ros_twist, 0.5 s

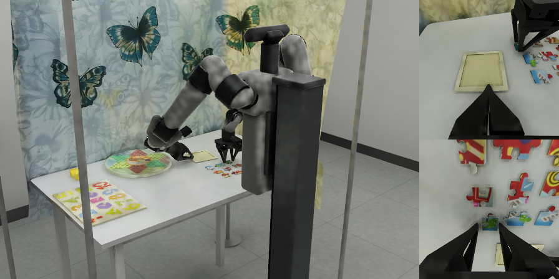R 346 -150 12, 0 -1 -100, 18 98 -1, 40. L 461 -39 16, -15 -82 -55, -98 21 -5, 0. Camera -1113 1165 818, 72 -60 -34, -64 -77 0

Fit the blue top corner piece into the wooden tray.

right_twist: {linear: {x: 0.000, y: 0.000, z: 0.000}, angular: {x: -0.01, y: -0.01, z: 0.00}}
right_gripper: {position: 0.022}
left_twist: {linear: {x: 0.000, y: -0.001, z: 0.000}, angular: {x: 0.01, y: -0.01, z: 0.01}}
left_gripper: {position: 0.000}
